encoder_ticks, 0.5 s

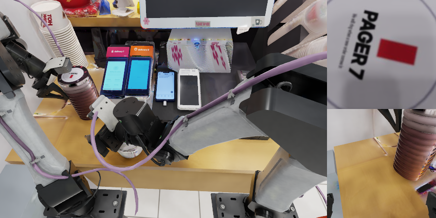R joints 68 98 41 37 1 1, 182 200 144, 38 86 -35, 91 -41 0, 89. L joints 33 123 105 -87 28 116, 343 362 134, 8 -51 -86, -98 -18 2, 89. Camera -83 -1 561, 62 4 -79, 3 -100 -2
2817,3166,2509,2474,2064,2059,89,2427,3442,3245,1061,2361,3371,89

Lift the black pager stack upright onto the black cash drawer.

2817,3166,2509,2474,2064,2059,89,2418,3439,3243,1065,2362,3374,89
